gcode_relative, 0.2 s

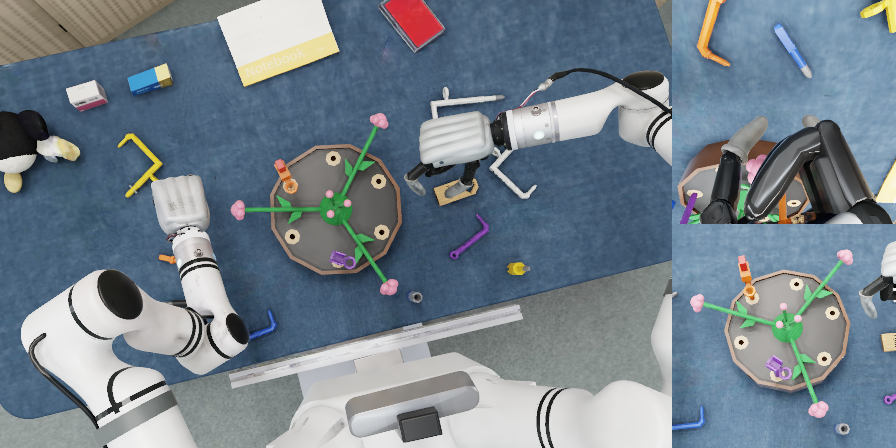R 317 -150 203, -75 28 -60, 32 95 5, 32, tips -22 99 118, -38 128 139, -30 83 79, -44 83 63, -60 81 54. L 403 261 103, 5 -21 -98, 100 7 3, 33, tips 18 96 123, 42 125 141, 32 81 77, 43 81 61, 56 86 48. Camera 225 42 1008, 10 -2 -99, -24 -97 0

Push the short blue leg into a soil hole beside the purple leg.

T1 G91 G1 X0.0 Y0.0 Z0.0 A0.0 B0.0 C0.0 S39.2
T2 G91 G1 X-3.0 Y20.5 Z-18.7 A4.0 B1.0 C3.7 S39.5
